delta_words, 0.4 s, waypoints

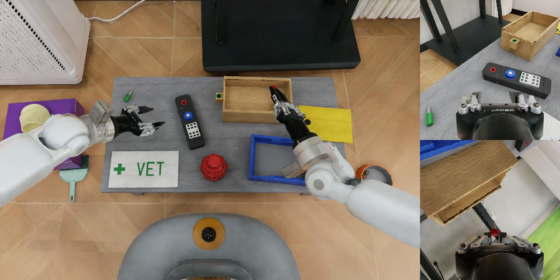R 179 744 421, -34 17 92, -77 -61 -18, 14. L -168 849 388, 57 67 48, 64 0 -76, 59. Camera 1198, 0 94 34, 100 0 0

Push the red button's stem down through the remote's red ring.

R left 105 down 29 near 16 tipnear 2 ccw 12 tipright 18 close 14 L open 1
